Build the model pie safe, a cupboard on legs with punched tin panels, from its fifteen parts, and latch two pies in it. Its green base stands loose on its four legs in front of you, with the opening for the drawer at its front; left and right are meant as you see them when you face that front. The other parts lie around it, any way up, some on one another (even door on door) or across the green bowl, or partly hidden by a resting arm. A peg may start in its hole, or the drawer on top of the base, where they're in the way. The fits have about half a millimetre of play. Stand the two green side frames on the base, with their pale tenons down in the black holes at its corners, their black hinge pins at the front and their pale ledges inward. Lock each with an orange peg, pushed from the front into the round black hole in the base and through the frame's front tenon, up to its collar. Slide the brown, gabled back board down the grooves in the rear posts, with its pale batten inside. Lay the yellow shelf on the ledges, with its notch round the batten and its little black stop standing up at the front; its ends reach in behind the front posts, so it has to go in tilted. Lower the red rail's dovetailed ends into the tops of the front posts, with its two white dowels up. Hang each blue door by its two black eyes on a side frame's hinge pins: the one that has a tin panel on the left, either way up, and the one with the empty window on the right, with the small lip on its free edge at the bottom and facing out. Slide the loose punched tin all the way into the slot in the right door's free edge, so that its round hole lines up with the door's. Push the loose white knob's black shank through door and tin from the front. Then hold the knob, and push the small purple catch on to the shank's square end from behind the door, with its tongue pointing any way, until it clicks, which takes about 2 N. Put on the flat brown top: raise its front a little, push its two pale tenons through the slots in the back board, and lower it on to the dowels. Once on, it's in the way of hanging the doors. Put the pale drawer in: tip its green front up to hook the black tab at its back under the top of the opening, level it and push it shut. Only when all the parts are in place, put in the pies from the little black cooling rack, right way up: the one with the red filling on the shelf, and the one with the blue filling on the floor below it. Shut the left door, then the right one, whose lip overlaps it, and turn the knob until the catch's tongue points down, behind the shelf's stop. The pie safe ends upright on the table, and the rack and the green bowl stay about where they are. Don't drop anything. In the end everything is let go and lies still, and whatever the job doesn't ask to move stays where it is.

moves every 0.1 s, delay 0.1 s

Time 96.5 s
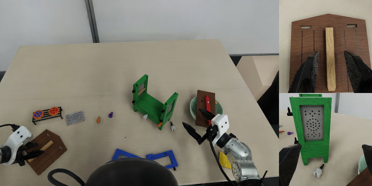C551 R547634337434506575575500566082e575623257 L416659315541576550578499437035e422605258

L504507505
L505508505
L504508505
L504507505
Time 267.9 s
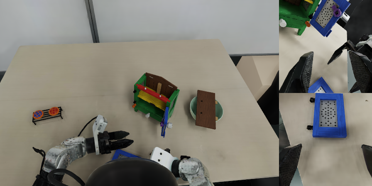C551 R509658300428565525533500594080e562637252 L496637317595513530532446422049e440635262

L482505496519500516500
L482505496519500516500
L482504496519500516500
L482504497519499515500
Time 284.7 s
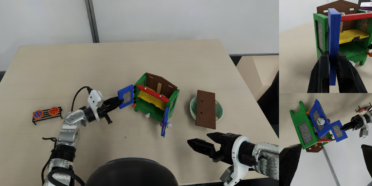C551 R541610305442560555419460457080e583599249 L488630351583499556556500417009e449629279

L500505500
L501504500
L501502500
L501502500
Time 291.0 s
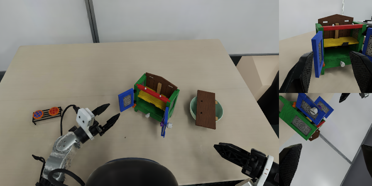C551 R554611301423520560449424460080e580614239 L482623336570491571571500429049e442637259

R503499499502502522500e496503485 L497501500
R504498500502503521500 L498501500
R503495500503504523500
R503496499502504523500
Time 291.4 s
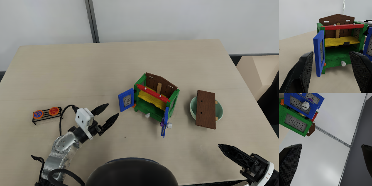C551 R556612301423499564469413462080e578617235 L482623336570491571571499430049e441637259

R503497499501504523500
R503498499501504523500e493507491
R504497499500504523500e493506491
R504497499500504523500
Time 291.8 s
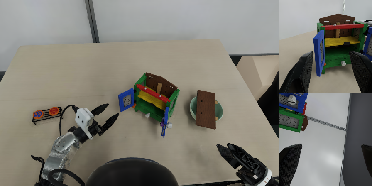C551 R557611302430479568491408463080e575622233 L481623336570491571571499430049e441637259

R504497499500504523500
R505498499499505523500
R505499499498505523500
R505498499498505523500
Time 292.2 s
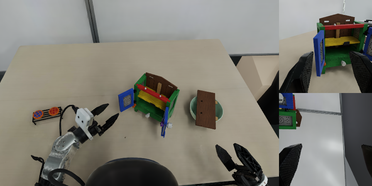C551 R559612302442464573514407465080e572625230 L481623336570491571571499430049e441637259

R504498499498505523500
R504498499498505523500
R504499499497506523500
R505499500496506522500
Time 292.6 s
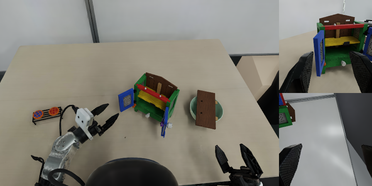C551 R562613302460455579535412467080e568627226 L481623336570491571571499430049e441637259

R505499500496506522500
R506500501496506522500
R506501502495506523500
R506502502494506522500
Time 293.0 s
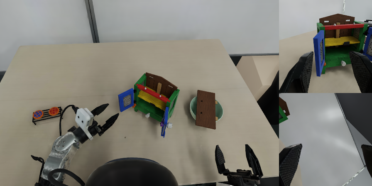C551 R564614303478453585553421470080e564628222 L481623336570491571571499430049e441637259

R507504503494506522500
R507506504493506522500
R507508506494506523500
R507510507494506523500
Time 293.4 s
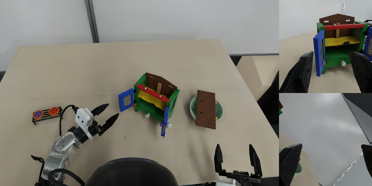C551 R568617304497458591569433471080e561629220 L481623336570491571571499430049e441637259

R505511508495506523500
R504511509496506523500
R502511510496507522500
R500511510496507522500
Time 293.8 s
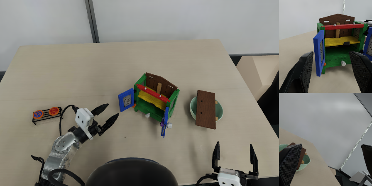C551 R571621307515466593581451469080e558631220 L481623336570491571571499430049e441637259

R498509509495506522500
R497508509494505522500
R496507509493504522500
R496508509491504522500
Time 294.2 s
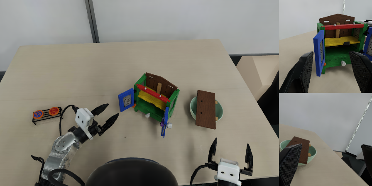C551 R572626311530480593588469465080e555634222 L481623336570491571571499430049e441637259

R495508509489502521500
R494509508488502520500
R494509507486501518500
R493509507485499517500
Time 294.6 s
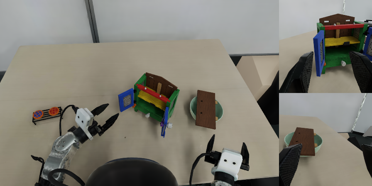C551 R572629314537501593592485463080e556636227 L481623336570491571571499430049e441637259

R493510507483497516500
R492511506482496515500
R491512506481494513500
R491513505480492511500
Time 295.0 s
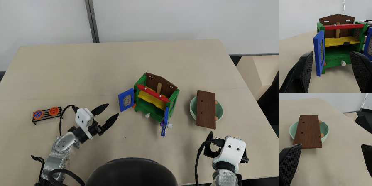C551 R571632318534526591594496466080e559638238 L481623336570491571571499430049e441637259

R491517507480491509500e520489530
R490519509481490508500e523484522
R487520514488492506500
R484518516495495504500
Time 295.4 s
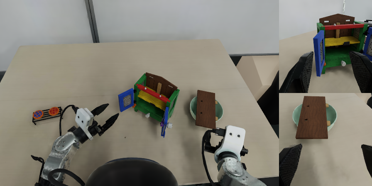C551 R569636321523548585597498475080e565635250 L481623336570491571571499430049e441637259

R487515515
R491509513
R492506512e499500502
R492504510
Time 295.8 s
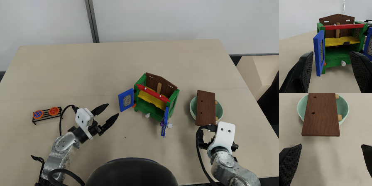C551 R566642326521552583597499477080e564636252 L481623336570491571571499430049e441637259

R492503509
R493502508
R493501509
R493501509
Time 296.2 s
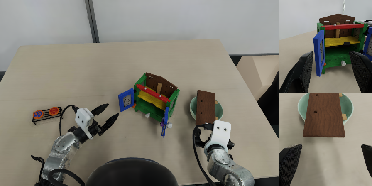C551 R565645328521552583597499477080e564636253 L481623336570491571571499430049e441637259

R493500506
R494498504
R494496503
R495496503
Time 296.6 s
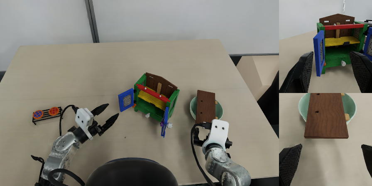C551 R565646329521552583597499476080e564636254 L481623336570491571571499430049e441637259

R495496502
R495496502
R496496502
R497497502
R499498501
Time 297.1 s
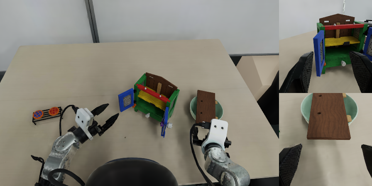C551 R564645330520551584597499477080e563636254 L481623336570491571571499430049e441637259

hold
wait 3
R502503506
R503506511
R505508513
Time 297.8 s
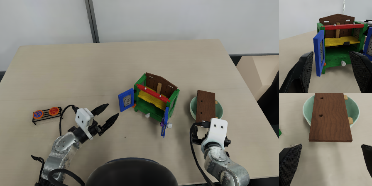C551 R563645331519550584598500478080e563636255 L481623336570491571571499430049e441637259

R504507509
R504506507
R503505506
R504504507
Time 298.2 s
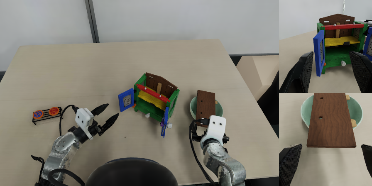C551 R564647334519551584598500478080e563635256 L481623336570491571571499430049e441637259

R504504507
R504505508
R503505507
R503503504
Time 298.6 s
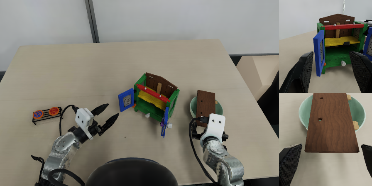C551 R565649337519551584598500478080e563635258 L481623336570491571571499430049e441637259

R502501502
R502500501500500500460
R501500501500500500460
R501500501500500500460
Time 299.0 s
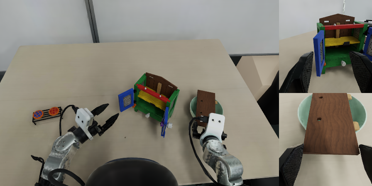C551 R565649338519551584598500478074e563635258 L481623336570491571571499430049e441637259

R501500500500500500460
R501500500500500500460
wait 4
R500494500
R500488500
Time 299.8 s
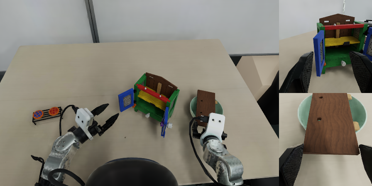C551 R565649338519551584598500478074e564635259 L481623336570491571571499430049e441637259

R498478502501496501490
R496472504502492502490
R491462508503486503490
R485454512503481504490
